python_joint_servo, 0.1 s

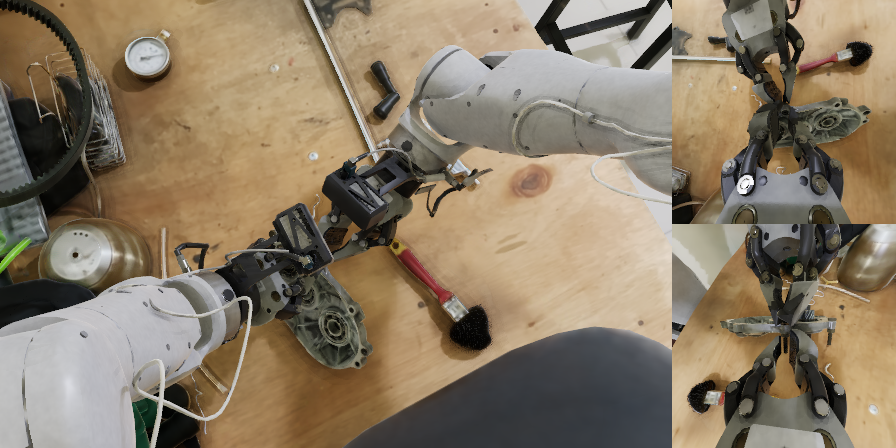R joints -2 -66 -48 -55 -52 -51 -56, 386 -58 92, -32 85 -41, 95 29 -13, 10. L joints -28 -101 82 -95 -15 -4 43, 380 -30 110, 12 -74 -66, -99 -5 -12, 7. Camera 194 28 1017, 23 -11 -97, -44 -90 0
right.servo_j([-0.029, -1.159, -0.845, -0.956, -0.900, -0.885, -0.978])
right.gripper.move(0.010)
left.servo_j([-0.481, -1.755, 1.432, -1.659, -0.254, -0.072, 0.745])
left.gripper.move(0.007)

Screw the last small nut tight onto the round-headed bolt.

right.servo_j([-0.040, -1.181, -0.848, -0.919, -0.905, -0.910, -0.998])
right.gripper.move(0.000)
left.servo_j([-0.481, -1.755, 1.435, -1.657, -0.256, -0.070, 0.744])
left.gripper.move(0.000)
